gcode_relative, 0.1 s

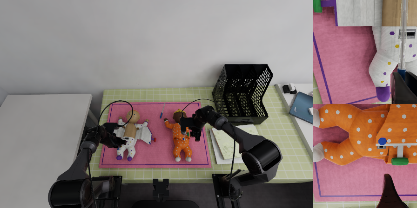R 249 -143 109, 2 10 -99, 100 -3 1, 37. L 193 254 96, 8 -22 -97, -15 -97 21, 8. Camera -85 37 934, 53 1 -85, -2 -100 -2

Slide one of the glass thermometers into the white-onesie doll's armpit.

T1 G91 G1 X0.0 Y0.0 Z0.0 A0.0 B0.0 C0.0 S36.8
T2 G91 G1 X1.8 Y5.2 Z-1.6 A0.8 B0.9 C-0.3 S5.7
